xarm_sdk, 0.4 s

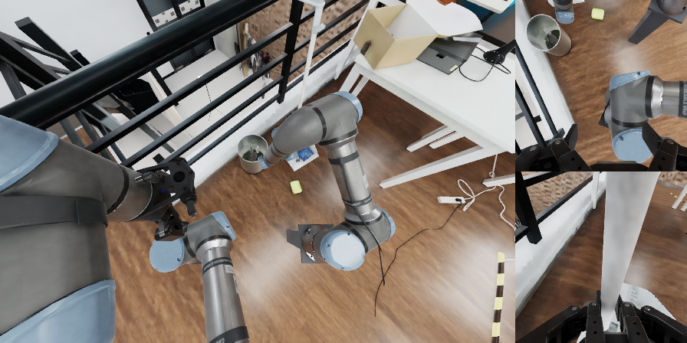R 707 -278 414, 56 -51 -66, -57 -81 14, 21. L 122 188 922, 0 0 -100, -92 -38 0, 87. Camera 78 -7 1322, 33 0 -94, -1 -100 0
right.set_servo_cartesian([706.8, -278.2, 414.1, 168.1, -47.8, -26.4])
right.set_gripper_position(202)
left.set_servo_cartesian([122.3, 188.5, 921.8, -179.8, -0.2, -67.5])
left.set_gripper_position(849)

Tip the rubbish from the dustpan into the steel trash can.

right.set_servo_cartesian([707.9, -277.4, 527.3, 168.3, -47.9, -26.5])
right.set_gripper_position(0)
left.set_servo_cartesian([122.3, 188.5, 921.6, -179.8, -0.2, -67.5])
left.set_gripper_position(848)
